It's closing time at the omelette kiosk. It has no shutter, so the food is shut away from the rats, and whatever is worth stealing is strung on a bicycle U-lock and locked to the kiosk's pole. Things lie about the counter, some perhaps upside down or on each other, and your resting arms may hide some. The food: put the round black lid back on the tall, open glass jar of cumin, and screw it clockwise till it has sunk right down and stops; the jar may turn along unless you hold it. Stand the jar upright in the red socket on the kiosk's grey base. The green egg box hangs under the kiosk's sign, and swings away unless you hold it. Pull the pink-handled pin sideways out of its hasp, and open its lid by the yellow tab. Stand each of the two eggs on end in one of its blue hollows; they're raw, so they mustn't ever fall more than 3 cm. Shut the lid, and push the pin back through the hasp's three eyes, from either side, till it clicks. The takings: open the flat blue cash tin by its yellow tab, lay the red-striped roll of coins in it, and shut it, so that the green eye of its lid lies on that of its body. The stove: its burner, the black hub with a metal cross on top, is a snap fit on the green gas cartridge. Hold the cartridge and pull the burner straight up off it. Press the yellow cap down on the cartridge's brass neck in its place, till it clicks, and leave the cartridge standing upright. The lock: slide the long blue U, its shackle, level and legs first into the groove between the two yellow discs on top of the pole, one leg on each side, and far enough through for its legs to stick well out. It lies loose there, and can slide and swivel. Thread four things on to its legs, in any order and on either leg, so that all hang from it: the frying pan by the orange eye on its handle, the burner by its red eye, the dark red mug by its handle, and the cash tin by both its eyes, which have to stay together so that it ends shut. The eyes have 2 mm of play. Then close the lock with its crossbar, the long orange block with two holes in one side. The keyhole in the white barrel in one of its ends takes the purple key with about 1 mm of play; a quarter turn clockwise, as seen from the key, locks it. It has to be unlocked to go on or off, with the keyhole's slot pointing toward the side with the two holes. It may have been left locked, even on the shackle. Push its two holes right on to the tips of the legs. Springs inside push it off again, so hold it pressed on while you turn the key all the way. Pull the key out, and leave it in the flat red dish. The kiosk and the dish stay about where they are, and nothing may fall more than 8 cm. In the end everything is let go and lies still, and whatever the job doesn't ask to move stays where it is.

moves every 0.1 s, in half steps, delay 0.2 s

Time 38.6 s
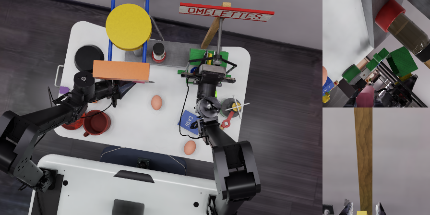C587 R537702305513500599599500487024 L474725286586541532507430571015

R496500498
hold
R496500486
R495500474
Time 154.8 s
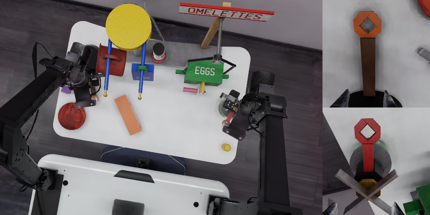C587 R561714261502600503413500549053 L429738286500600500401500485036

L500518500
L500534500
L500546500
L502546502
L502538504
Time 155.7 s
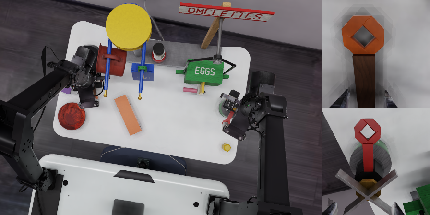C587 R561714261502600503413500549053 L429749286500600500401500485036

hold
hold
L500502500502500498465
L500502500502500498465
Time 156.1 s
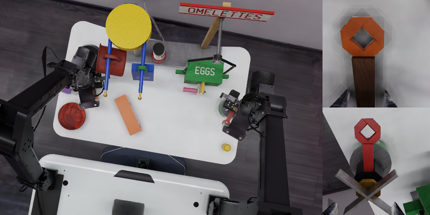C587 R561714261502600503413500549053 L429749286500600500401500485029

L500498502502500500479
L500498502500500500484
L500498502500500498484
L500498502500500498484
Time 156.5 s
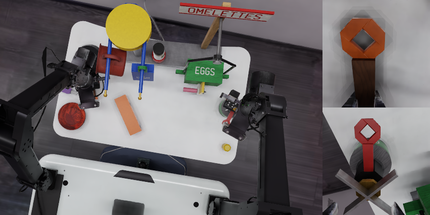C587 R561714261502600503413500549053 L429749286500600500401500485017

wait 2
L502496500
L500492500
L498482498
L494474497
L491466495
L489464493
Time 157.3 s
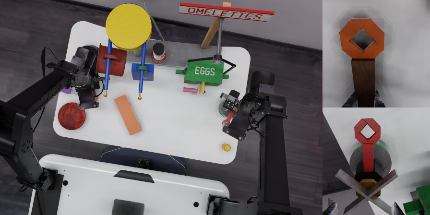C587 R561714261502600503413500549053 L429747285501600499401501486017

L489472491
L491482491
L493492495
L496496500
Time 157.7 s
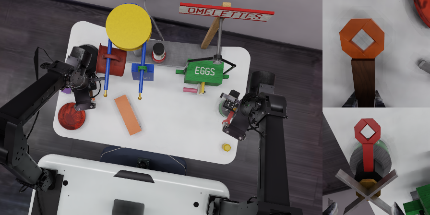C587 R561714261502600503413500549053 L427742284501600499401501486017

L496498500
L496498500
L498498502
L498496502
L498496502
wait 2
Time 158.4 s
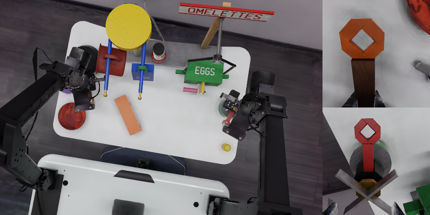C587 R561714261502600503413500549053 L427741283501600499401501486017

hold
L504494496507494495490
L509488489513488488490
L522476481523474473490
L533466476534466460490
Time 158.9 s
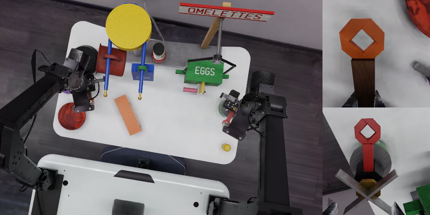C587 R561714261502600503413500549053 L427740282503600503401503483017

L539458473536462449490
L546456477536464443490
L548452476531466440490
L548448476529468438490
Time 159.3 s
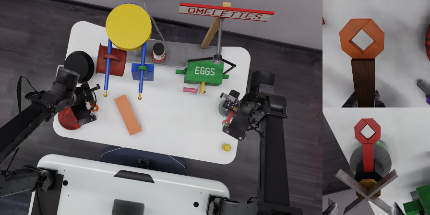C587 R561714261502600503413500549053 L431734274526593526413534466017

L548444482519464437490
L548440484509462437490
L547434486496458436490
L545434487486458435490
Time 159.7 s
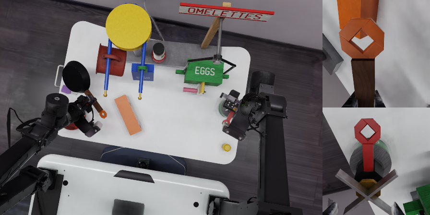C587 R561714261502600503413500549053 L438725268548575546441566454017

L543438487482458436490
L541442485481460438490
L531448490486456451490
L524454495490450463490
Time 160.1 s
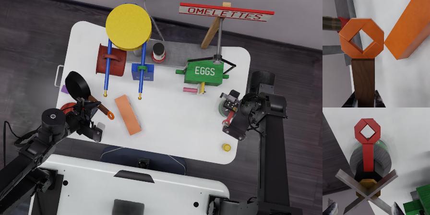C587 R561714261502600503413500549053 L445715263560559553483575436017

L516462498492446469490
L510468501494444468490
L508468501498444464490
L510464501501444460490
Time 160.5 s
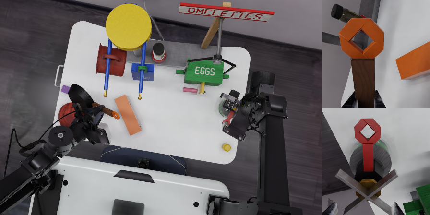C587 R561714261502600503413500549053 L449709260553553567517571431017

L510464499505446455490
L508464499506446451490
L508462499508448445490
L508462497507448441490
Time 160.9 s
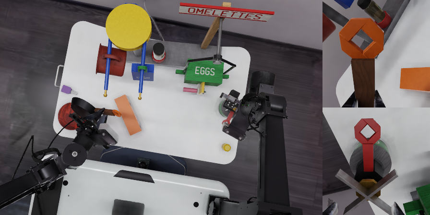C587 R561714261502600503413500549053 L452705258540541582553563443017

L510460497509450437490
L507460495510452432490
L507460495512454428490
L507462493514456428490
